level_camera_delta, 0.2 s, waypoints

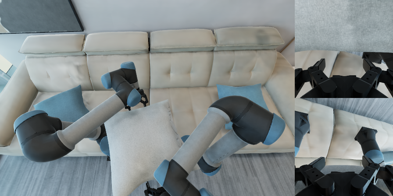R 27 758 -6, -28 74 61, -94 -9 -32, 85. L -79 748 371, 14 84 -52, -95 -4 -32, 85. Camera 1516, -2 85 53, 100 3 0

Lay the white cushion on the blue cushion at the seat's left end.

R477482592496498496501 L463512586494499496500
